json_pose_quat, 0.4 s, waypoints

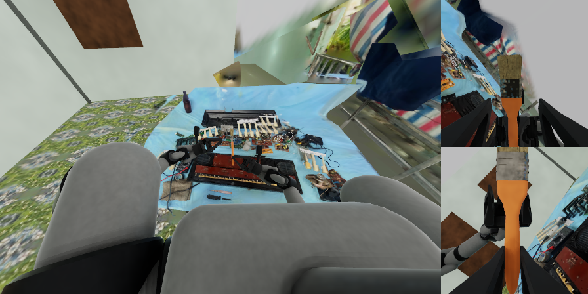R 441 -13 189, 40 89 23, 61 -7 -79, 16. L 504 56 243, 26 -94 23, -65 1 76, 51. Base. Camera 62 59 662, 69 -1 -72, -1 -100 0
{"right": {"position": [0.441, -0.013, 0.189], "rotation": [0.679, -0.617, -0.062, -0.393], "gripper": 0.016}, "left": {"position": [0.504, 0.056, 0.243], "rotation": [0.698, 0.610, -0.123, 0.355], "gripper": 0.051}, "base": [0.000, 0.000, 0.000]}

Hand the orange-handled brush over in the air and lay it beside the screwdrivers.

{"right": {"position": [0.443, -0.001, 0.193], "rotation": [0.695, -0.598, -0.066, -0.394], "gripper": 0.000}, "left": {"position": [0.504, 0.056, 0.242], "rotation": [0.698, 0.610, -0.122, 0.355], "gripper": 0.052}}
